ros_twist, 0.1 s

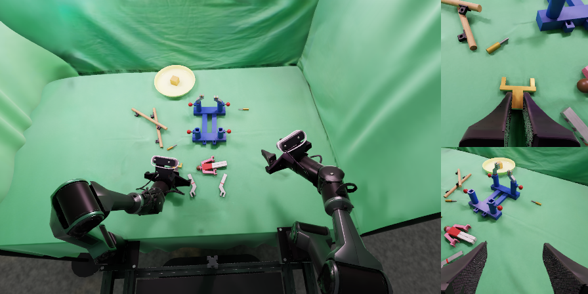R 265 -230 175, 72 43 -54, 52 -86 1, 69. L 261 119 16, 72 -15 -68, -21 -98 -1, 14. Camera -89 -36 883, 45 -2 -89, -3 -100 1

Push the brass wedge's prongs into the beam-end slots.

right_twist: {linear: {x: 0.000, y: 0.000, z: 0.000}, angular: {x: 0.00, y: 0.00, z: 0.00}}
right_gripper: {position: 0.070}
left_twist: {linear: {x: 0.000, y: 0.000, z: 0.000}, angular: {x: -0.04, y: 0.04, z: 0.01}}
left_gripper: {position: 0.000}
